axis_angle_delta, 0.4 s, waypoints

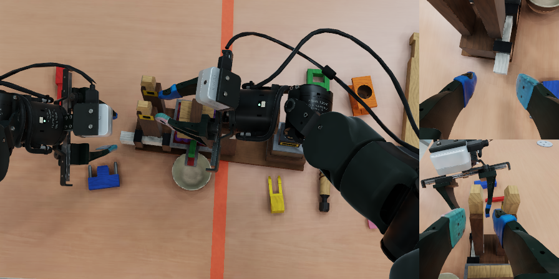R 315 71 160, 10 97 -23, 99 -10 3, 24. L 309 162 61, 16 -65 -74, -98 -3 -19, 39. Camera 44 4 914, 29 1 -96, 3 -100 0

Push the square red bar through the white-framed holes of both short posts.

right position: -8.9 -9.9 -1.0; rotation: -0.53 -0.64 -0.55 24.4; gripper: 3.6
left position: 0.0 2.8 -0.5; rotation: -0.22 -0.04 0.97 27.0; gripper: 4.0
